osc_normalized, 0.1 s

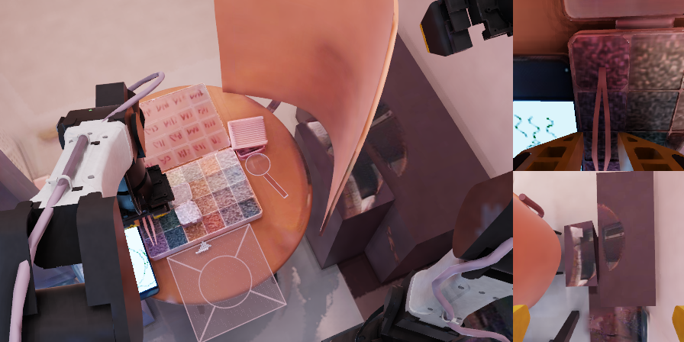R 274 -353 301, 45 1 -89, -3 -100 -3, 94. L 312 101 35, -3 2 -100, 0 -100 -2, 22. Camera -24 55 785, 41 -17 -90, -39 -92 0

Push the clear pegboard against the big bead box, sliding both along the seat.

[0.000, 0.000, 0.000, 0.000, 0.000, 0.000, -1.00, -0.047, -0.019, 0.098, -0.002, -0.010, -0.001, 0.39]
